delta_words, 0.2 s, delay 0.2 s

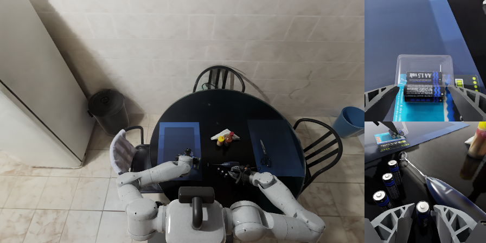R 324 1302 495, -63 59 51, 63 0 77, 27. L 42 1303 589, 11 82 56, 98 0 -19, 63. Camera 1331, 0 83 56, 100 0 0

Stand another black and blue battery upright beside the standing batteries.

R left 2 up 28 tipaway 0 open 2 L right 1 up 1 away 1 tipaway 0 close 17
